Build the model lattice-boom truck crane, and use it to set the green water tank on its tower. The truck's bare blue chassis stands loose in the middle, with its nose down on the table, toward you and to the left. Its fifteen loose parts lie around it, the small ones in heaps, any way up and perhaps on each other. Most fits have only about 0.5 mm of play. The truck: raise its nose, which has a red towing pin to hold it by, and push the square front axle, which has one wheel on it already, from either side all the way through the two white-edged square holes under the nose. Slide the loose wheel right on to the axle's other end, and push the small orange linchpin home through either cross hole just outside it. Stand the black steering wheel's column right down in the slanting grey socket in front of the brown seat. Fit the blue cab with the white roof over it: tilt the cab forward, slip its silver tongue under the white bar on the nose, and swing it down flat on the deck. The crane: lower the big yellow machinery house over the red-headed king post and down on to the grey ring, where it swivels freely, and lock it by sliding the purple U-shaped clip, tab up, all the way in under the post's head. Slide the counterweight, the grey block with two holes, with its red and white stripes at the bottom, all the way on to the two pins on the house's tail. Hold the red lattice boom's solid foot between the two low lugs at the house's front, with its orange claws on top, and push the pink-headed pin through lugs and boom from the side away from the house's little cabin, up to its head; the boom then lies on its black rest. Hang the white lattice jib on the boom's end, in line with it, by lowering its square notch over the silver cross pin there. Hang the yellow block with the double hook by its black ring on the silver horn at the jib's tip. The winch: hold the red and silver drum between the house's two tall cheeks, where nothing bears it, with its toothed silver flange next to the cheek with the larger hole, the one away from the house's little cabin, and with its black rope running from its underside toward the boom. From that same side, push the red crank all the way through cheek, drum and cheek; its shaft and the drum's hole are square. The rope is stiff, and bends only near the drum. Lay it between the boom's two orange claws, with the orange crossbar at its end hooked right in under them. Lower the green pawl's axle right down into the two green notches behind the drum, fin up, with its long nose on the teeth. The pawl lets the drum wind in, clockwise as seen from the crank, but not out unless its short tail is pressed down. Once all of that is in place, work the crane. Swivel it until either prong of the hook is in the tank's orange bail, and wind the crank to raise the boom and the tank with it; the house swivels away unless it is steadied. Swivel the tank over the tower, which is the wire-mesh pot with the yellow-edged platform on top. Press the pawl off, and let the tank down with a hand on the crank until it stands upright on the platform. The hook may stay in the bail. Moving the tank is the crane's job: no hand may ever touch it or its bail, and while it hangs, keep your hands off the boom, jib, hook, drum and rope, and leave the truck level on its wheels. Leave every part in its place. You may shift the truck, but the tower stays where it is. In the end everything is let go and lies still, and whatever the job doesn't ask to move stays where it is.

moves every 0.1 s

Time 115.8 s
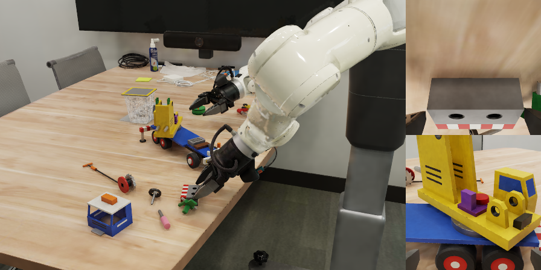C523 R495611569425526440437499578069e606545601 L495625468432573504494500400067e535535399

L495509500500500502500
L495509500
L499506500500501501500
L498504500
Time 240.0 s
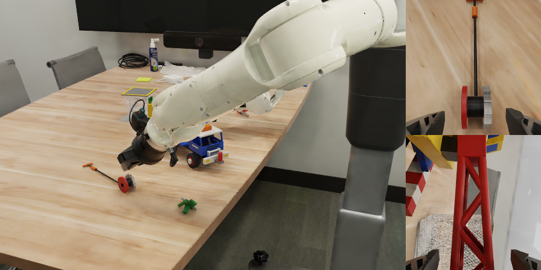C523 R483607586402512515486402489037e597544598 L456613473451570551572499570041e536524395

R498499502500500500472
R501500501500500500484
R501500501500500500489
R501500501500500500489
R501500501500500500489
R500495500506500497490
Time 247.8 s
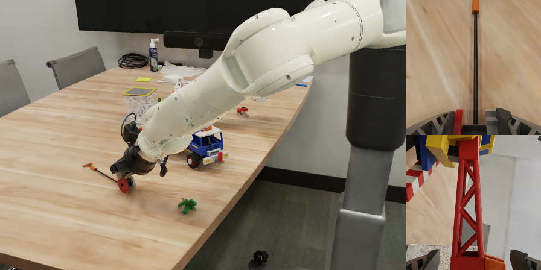C523 R485604589403513480490402485048e602537602 L450623481451571550571500570028e528529406

R513481500497497495527 L502466504500503500490
R522465501495494492515 L501445514500508503490
R528457499494492489500 L504436522500513504490
R521462501496494493500 L505431525500515504490
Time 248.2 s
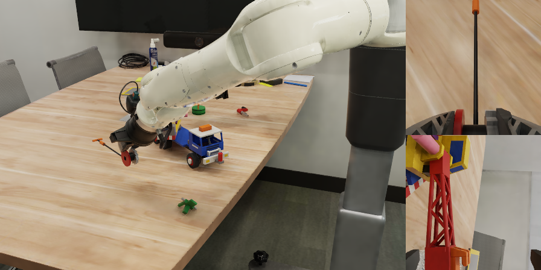C523 R494591589407524471478403490069e614526608 L452604486457571555580503559028e530522402

R512475500497497496500 L505431524500515504490e506486491
R506491499498498497500 L505433526500516505490e503489495
R502496500 L506434527501515505490
L509447535501515505490
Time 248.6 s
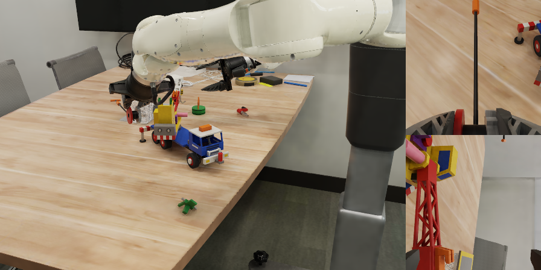C523 R496587589409526468476403492069e618523609 L456579496467570563592508539028e530516401

L512458543501516505490
L518477551500516505490
L519486558501515505490
L523496563502515505490e482509533
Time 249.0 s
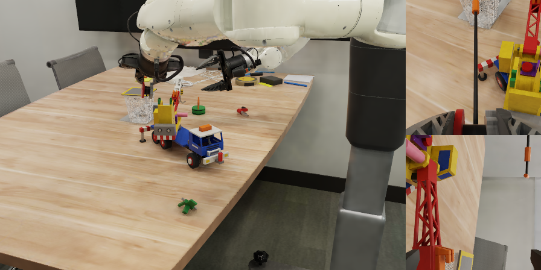C523 R496587589409526468476403492069e619523609 L463571515476568569597513520028e525513409

L522499563502515505490e483513536
L523507562502515504490
L521511560503515505490
L516515544502511504490
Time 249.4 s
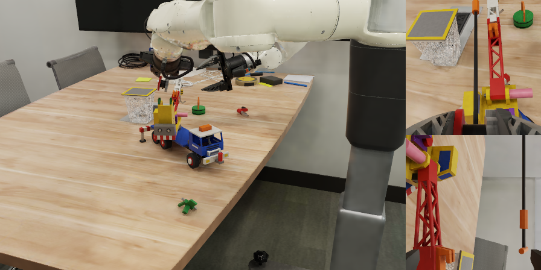C523 R496587589409526468475403492069e619523609 L473575543488564576598521497028e518518425

L510515529501507502490
L502511513500503501490
L500508504e500509504
L498504500e501508499
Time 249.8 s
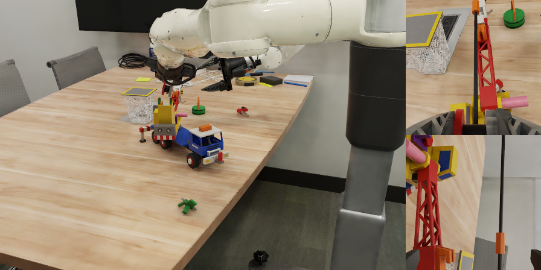C523 R496587589409526468475403492069e619523609 L475580548491564576597522493028e517521431

L499501501
L498498500
L498498500
L498497501
L499497501
L499497501
L499498501
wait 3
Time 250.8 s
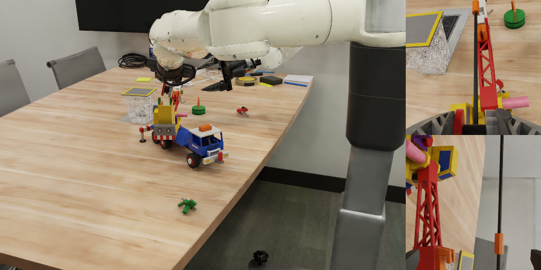C523 R496587589409526468475403492069e619523609 L474580548491564576597522493028e517522431

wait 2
L499503500501499501490
L498505500
L500506499
L500503499
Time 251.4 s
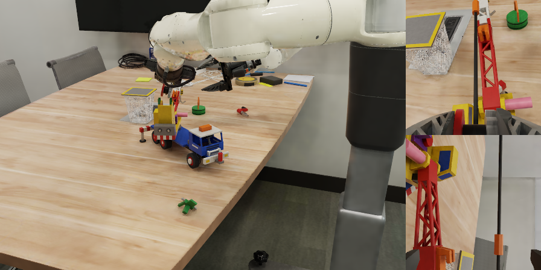C523 R496587589409526468475403492069e619523609 L474580548490563577597523494028e517523431

L500503499
L500503499
L500502499
L500502499
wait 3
L500504500501499500490
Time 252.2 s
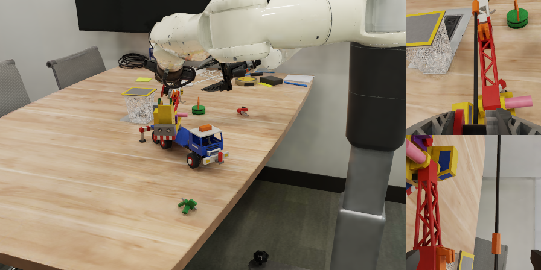C523 R496587589409526468475403492069e619523609 L474581548489563577597523495028e517523431

L500508500
L504506500
L504501500
L501501500499500492490
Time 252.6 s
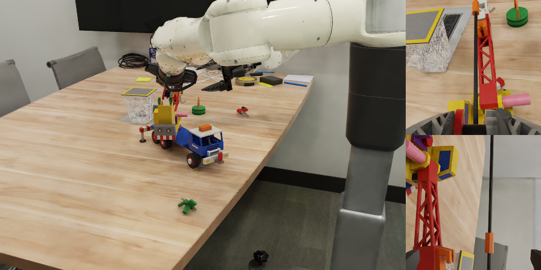C523 R496587589409526468475403492069e619523609 L475583548490563577598521495028e518524431

L497502501499500484490
L493502501500500486490
L493503501500500490490
L494503501500499493490
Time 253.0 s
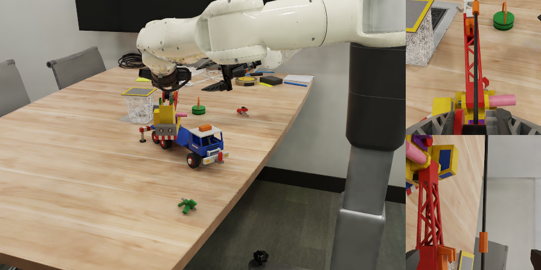C523 R496587589409526468475403492069e619523609 L473585548502564577600503494028e517525436

L496503501500499496490
L498506500499500498490
L499507500
L499508500499500500490
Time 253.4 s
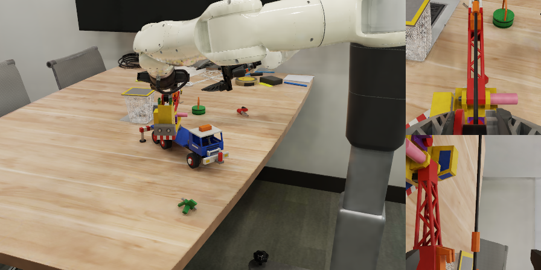C523 R496587589409526468475403492069e619523609 L473587548504565576600500495028e517526438

L499508500
L499507501499500501490
L499507501
L499505500499500500490
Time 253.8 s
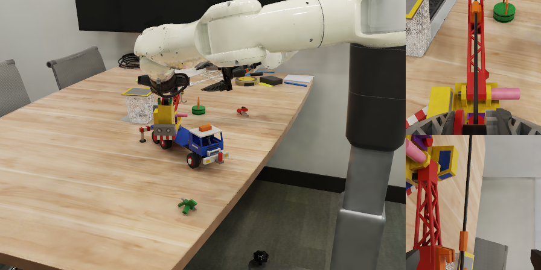C523 R496587589409526468475403492069e619523609 L473590548504566575600500494028e517527439

L499503500
hold
hold
hold
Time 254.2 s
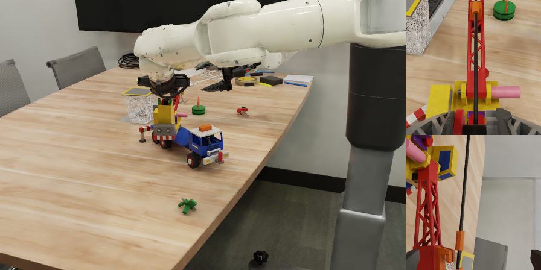C523 R496587589409526468475403492069e619523609 L473590548504566575600500494028e517527440

hold
hold
hold
hold
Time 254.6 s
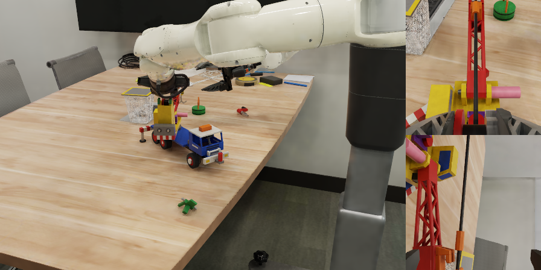C523 R496587589409526468475403492069e619523609 L473590548504566575600500494028e517527440

hold
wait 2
L500500500498500500490
L500500500497500500490
L500499501497500501490
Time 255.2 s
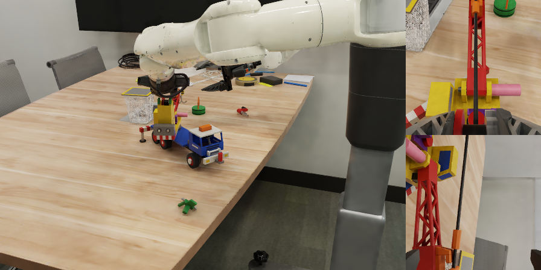C523 R496587589409526468475403492069e619523609 L473591548504568573600500495028e517526441

L500500501495500501490
L500500501494500501490
L500499501495500500490
L500500501495500500490
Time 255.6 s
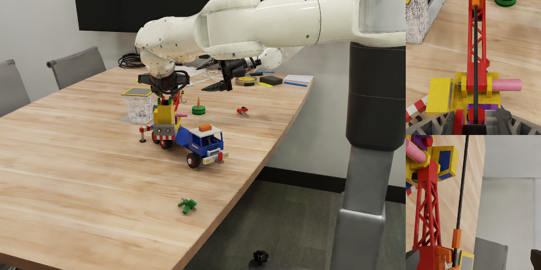C523 R496587589409526468475403492069e619523609 L473591548504573569600500495028e516524443

L500500501497500500490
hold
hold
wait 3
L500500501499501500490
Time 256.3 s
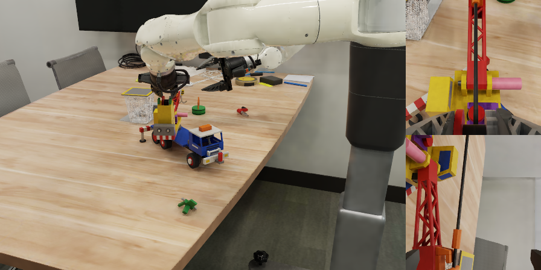C523 R496587589409526468475403492069e619523609 L473591549504575566600500494028e516524445

L500500501498502501490
L500500501497501501490
L500500500496500500490
L500500501496500500490
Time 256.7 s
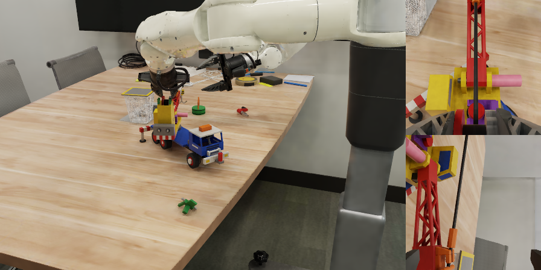C523 R496587589409526468475403492069e619523609 L473591549504577564600500494028e516523447

L500500501496500501490
hold
hold
hold
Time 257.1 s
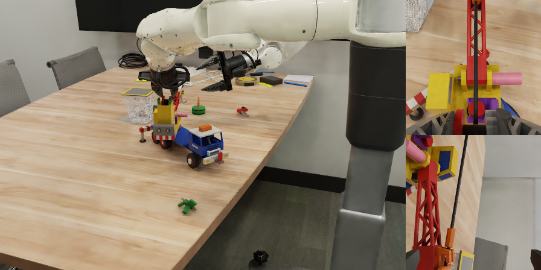C523 R496587589409526468475403492069e619523609 L473591549503579561600501494028e516522448

hold
L500501498499500500490
L499501496498500500490
L499501494
L499500493498500500490
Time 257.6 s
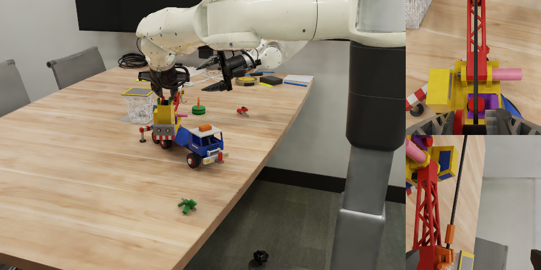C523 R496587589409526468475403492069e619523609 L473591548503580559600500494028e516521448

L499500495500500499490
L499499498503500499490
L499500499505500499490
L500499499505500500490
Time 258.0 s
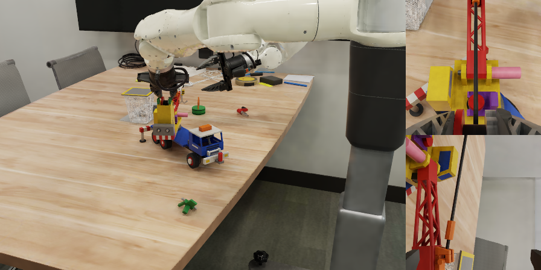C523 R496587589409526468475403492069e619523609 L472591547504578562600500493028e516522446

hold
hold
hold
hold
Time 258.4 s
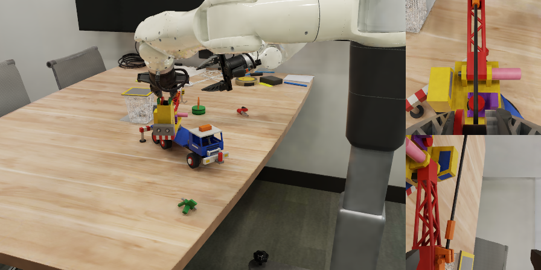C523 R496587589409526468475403492069e619523609 L473591547504577564600500493028e516522445

R504503503502500497460
R508506506503500494460
R518512514506499487469
R526517520508499481488
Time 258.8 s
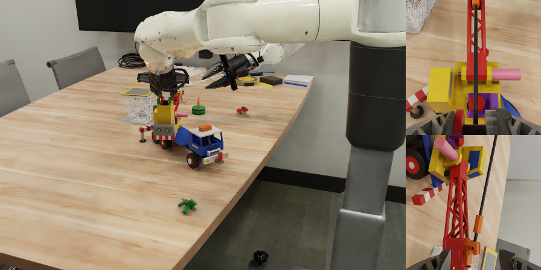C523 R502592593414542470461409485027e622521609 L473591547504577564600500493028e516522444

R530517526510499478500
R531518526511498476500
R531518527511498476500
R532518527510499477500
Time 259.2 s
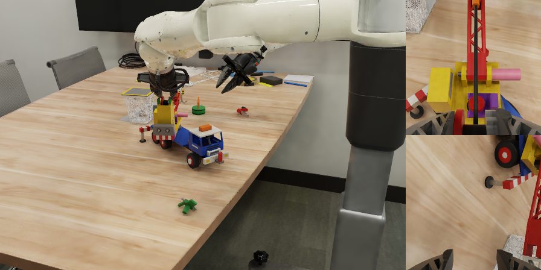C523 R514600602434570475435429472025e627517609 L473591547504577564600500493028e516522444

R532519528510499476500
R532520528510498476500
R529519526509497477500e485502500
R529519524509498477500e482504500
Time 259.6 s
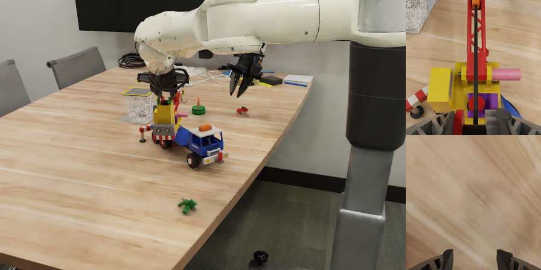C523 R531610615468594487415466461025e622516609 L473591547504577564600500493028e516522444

R524516520507499481500
R520514516506498484500
R517512515505499487500
R514510511504499489500
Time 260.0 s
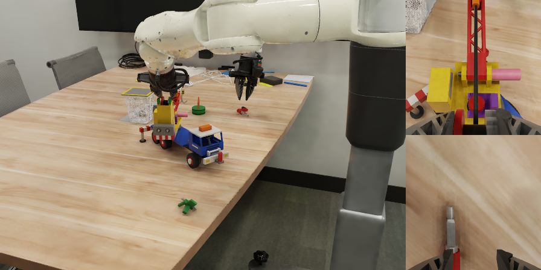C523 R539615621490599495410489457025e615517609 L473591547504577564600500493028e516522444

R510506508503499492500
R505504504502499495500
R502502502
hold
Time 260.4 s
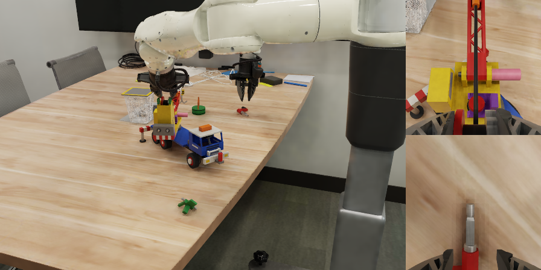C523 R541616623496600498410495456025e613517608 L473591547504577564600500493028e516522444

hold
hold
R500513500
R500522499
R501524499
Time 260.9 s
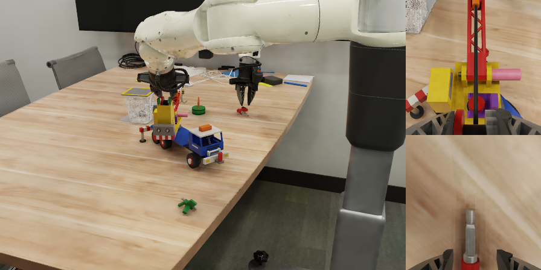C523 R541622623496600498410495456025e611519608 L473591547504577564600500493028e516522444

R500519500
R500515500
R500512500
R500508500
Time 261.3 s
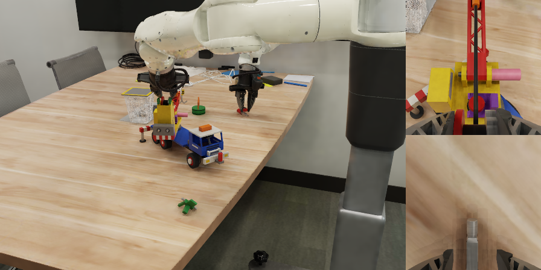C523 R541628623496600498410495456025e608521607 L473591547504577564600500493028e516522444

R499507500
R499506500
R500506500
R499505501
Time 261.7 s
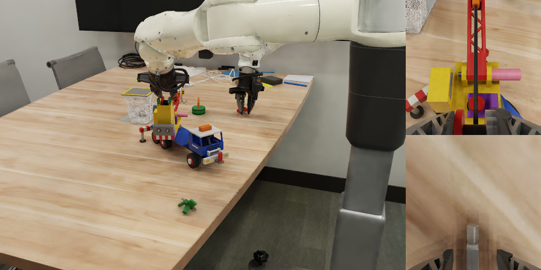C523 R541630623496600498410496456025e607522607 L473591547504577564600500493028e516522444

R499505500
R499506500
R500504500
R500501500500500501475
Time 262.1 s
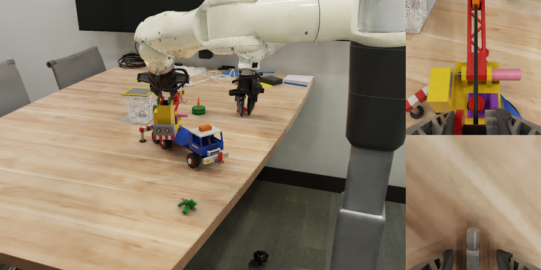C523 R541632622496600498410495456018e606523607 L473591547504577564600500493028e516522444

R499500500500500501475
R500500501500501501489
R499500501500501500493
R500500500500500500493
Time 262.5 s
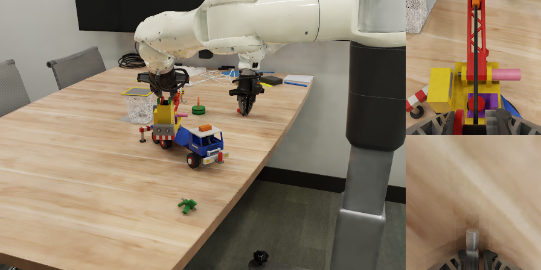C523 R541632623496600498410495456008e607523607 L473591547504577564600500493028e516522444

R499500500500500500493
hold
hold
hold
